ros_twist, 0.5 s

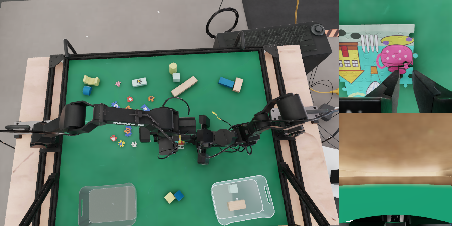R -25 -74 10, 10 90 -43, -99 12 0, 0. L -6 6 17, 1 0 -100, 0 100 0, 13. Camera -204 -12 971, 29 0 -96, -5 -100 -1

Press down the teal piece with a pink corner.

right_twist: {linear: {x: 0.000, y: -0.001, z: 0.000}, angular: {x: 0.00, y: 0.00, z: 0.00}}
right_gripper: {position: 0.000}
left_twist: {linear: {x: -0.001, y: 0.000, z: -0.001}, angular: {x: 0.00, y: 0.00, z: 0.01}}
left_gripper: {position: 0.028}
